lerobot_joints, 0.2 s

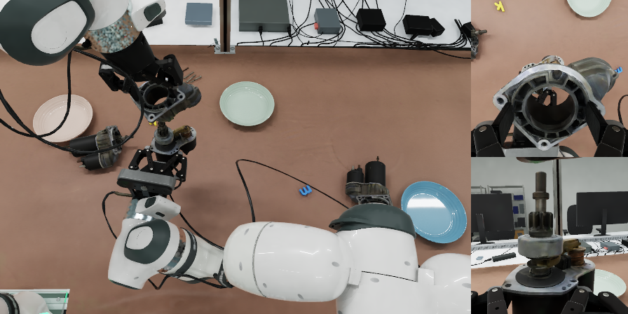R joints 83 55 -6 -73 -85 97 130, 412 150 228, 99 -16 -5, -16 -99 -5, 63. L joints -27 -7 -12 -109 -7 110 -38, 416 141 421, 8 -16 -98, -2 -99 16, 79. Camera -2 -4 951, 46 -3 -89, -1 -100 3
{"right_j1.pos": 82.7, "right_j2.pos": 54.9, "right_j3.pos": -6.2, "right_j4.pos": -73.2, "right_j5.pos": -84.8, "right_j6.pos": 97.3, "right_j7.pos": 130.2, "right_grip.pos": 71, "left_j1.pos": -26.7, "left_j2.pos": -7.4, "left_j3.pos": -12.4, "left_j4.pos": -109.0, "left_j5.pos": -7.0, "left_j6.pos": 110.2, "left_j7.pos": -37.5, "left_grip.pos": 89}

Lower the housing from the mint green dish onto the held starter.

{"right_j1.pos": 83.3, "right_j2.pos": 55.8, "right_j3.pos": -7.9, "right_j4.pos": -73.7, "right_j5.pos": -86.0, "right_j6.pos": 96.2, "right_j7.pos": 128.7, "right_grip.pos": 26, "left_j1.pos": -26.5, "left_j2.pos": -10.0, "left_j3.pos": -12.3, "left_j4.pos": -114.5, "left_j5.pos": -7.5, "left_j6.pos": 114.1, "left_j7.pos": -39.1, "left_grip.pos": 75}
